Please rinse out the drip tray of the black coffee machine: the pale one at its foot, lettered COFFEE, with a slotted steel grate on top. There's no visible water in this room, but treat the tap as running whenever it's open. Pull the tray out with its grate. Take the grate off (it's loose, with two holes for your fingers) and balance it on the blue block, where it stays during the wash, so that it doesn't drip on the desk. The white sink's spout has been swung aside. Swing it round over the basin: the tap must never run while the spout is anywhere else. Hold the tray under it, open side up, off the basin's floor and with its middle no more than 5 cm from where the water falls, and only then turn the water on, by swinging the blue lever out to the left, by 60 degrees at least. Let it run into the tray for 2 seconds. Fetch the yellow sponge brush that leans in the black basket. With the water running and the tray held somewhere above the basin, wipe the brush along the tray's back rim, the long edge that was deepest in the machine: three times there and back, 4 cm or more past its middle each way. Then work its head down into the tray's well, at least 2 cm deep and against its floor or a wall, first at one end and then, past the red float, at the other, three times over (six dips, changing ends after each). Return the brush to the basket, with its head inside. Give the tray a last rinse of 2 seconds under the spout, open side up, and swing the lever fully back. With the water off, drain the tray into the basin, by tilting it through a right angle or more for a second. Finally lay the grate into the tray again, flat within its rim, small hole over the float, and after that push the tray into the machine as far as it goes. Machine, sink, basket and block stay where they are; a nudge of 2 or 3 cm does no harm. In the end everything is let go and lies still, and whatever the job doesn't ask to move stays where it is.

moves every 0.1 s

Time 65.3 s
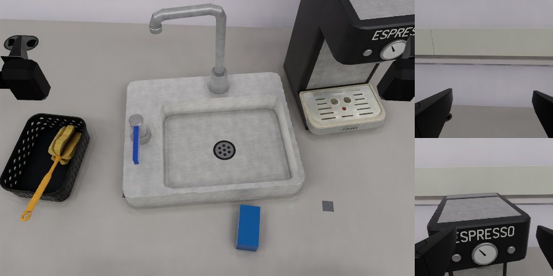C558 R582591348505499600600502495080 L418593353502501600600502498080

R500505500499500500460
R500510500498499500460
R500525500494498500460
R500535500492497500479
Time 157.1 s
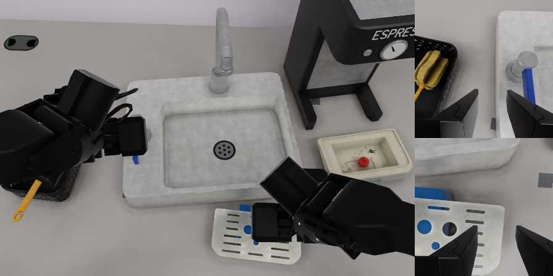C558 R538660300502595530600499496040 L449637336495580560600500507030

R494501497499505500500
R496501498499503500500
R497501498499503499500
R496501497499504499500
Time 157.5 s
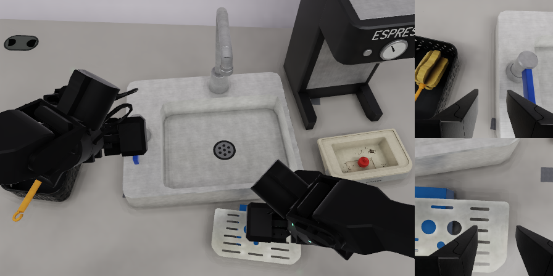C558 R537660299504596529600498491040 L449637336495580560600500507030

R496500498499504500500
hold
hold
hold
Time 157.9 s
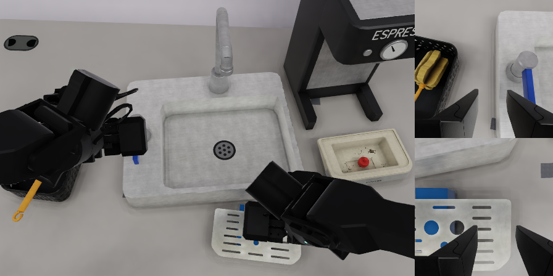C558 R536660299505596528599498488040 L449637336495580560600500507030

hold
R498504499500500500529
R497507500500500500529
R497511499500500500518
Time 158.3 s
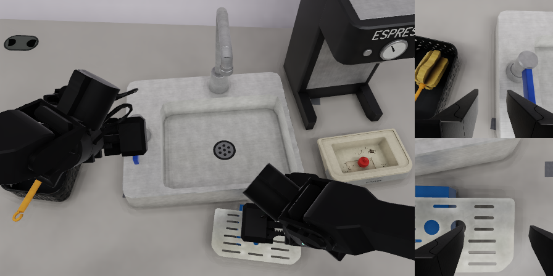C558 R535662299505596528599498489067 L449637336495580560600500507030

R497512499
R498509500
R499507500
R500507500
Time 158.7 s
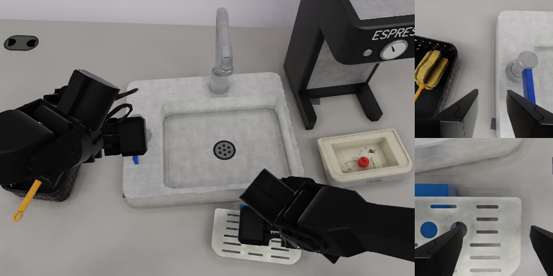C558 R535665299505596528599498488068 L449637336495580560600500507030

R500508500
R500506500
R500506500
R501506500
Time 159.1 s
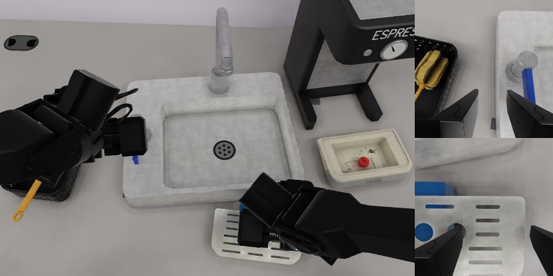C558 R534668299505596528599498488068 L449637336495580560600500507030

R501505500
R500502500
hold
hold
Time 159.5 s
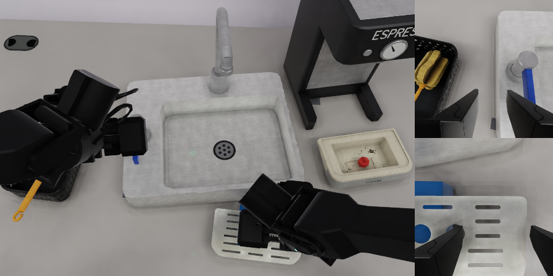C558 R535669299505596528599498488068 L449637336495580560600500507030

hold
R500500500501500500484
R500500501500500500484
R500500500500500500489
